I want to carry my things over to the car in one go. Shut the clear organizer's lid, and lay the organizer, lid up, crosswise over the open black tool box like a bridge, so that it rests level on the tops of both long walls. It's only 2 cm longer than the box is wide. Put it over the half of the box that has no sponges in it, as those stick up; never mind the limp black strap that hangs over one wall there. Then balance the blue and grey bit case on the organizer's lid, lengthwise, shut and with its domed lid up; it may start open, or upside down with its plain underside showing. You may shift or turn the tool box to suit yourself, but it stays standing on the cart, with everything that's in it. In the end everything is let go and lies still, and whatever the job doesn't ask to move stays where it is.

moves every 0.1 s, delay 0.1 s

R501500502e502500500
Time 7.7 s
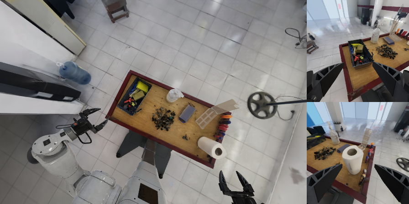C581 R612654169504555583600501495090e554625062 L425653254560557556568500427090e395658152

R503499507502500501500e507500502
R505497514504500503500e514501504
R508496521505500504500e522502507
R510496529505500505500e529501510
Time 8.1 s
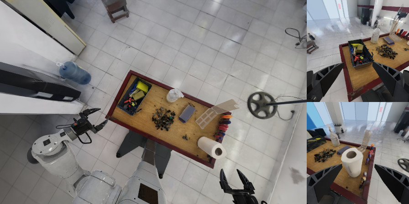C581 R614653173502552585600504495090e558625063 L425653254560557556568500427090e395658152

R512496535506499506500e535500514
R513496540506499508500e540499518
R514497545505501509500e543498523
R514499550504501509500e545496527
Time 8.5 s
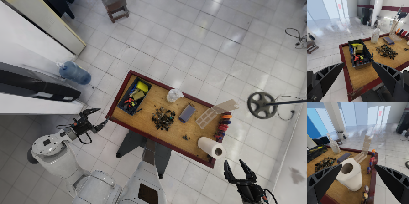C581 R619651187498545589599515495090e572624069 L425653254560557556568500427090e395658152

R513502554502501509500e546493533
R513504556500502510500e546490538
R512507558498503509500e544487543
R512510558496504508500e541484548
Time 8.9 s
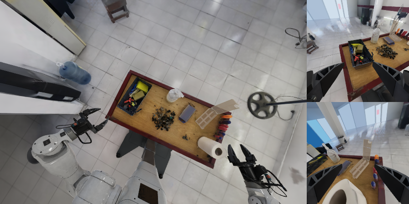C581 R625652209495542591595529492090e589621082 L425653254560557556568500427090e395658152

R511511558494504507500e537481552
R511512556491505505500e532477556
R511513554490507502500e526474558
R510513551489507501500e520473559
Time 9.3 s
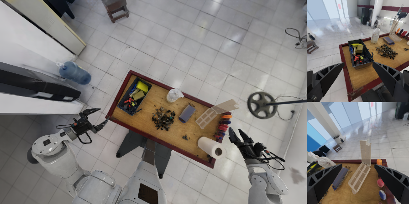C581 R630656232498550587591536481090e603613103 L425653254560557556568500427090e395658152

R510510546488508499500e513470559
R514505541488509496500e506467557
R513500538489509494500e500468555
R514496534489510493500e495469553
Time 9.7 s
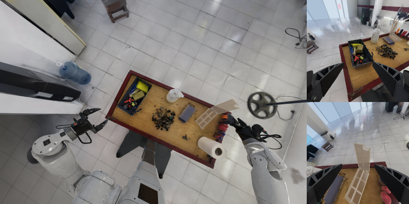C581 R635660249510563577588531463090e608602126 L425653254560557556568500427090e395658152

R512490530490509492500e490470549
R512485526491509491500e486472545
R512481523493509490500e484474540
R510479520495508491500e483477535
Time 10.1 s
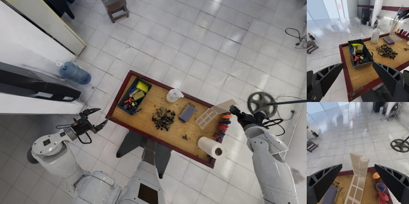C581 R640656261527571565584516448090e605590145 L425653254560557556568500427090e395658152

R508479516496508492500e483480529
R506479513496507492500e484483524
R503481511497505493500e486487519
R503485508499503495500e489490514
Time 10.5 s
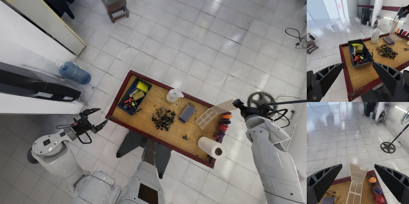C581 R643649267541572556579503439090e598583156 L425653254560557556568500427090e395658152

R503490505500502497500e493494508
R502495502e497498503
R501498500
hold
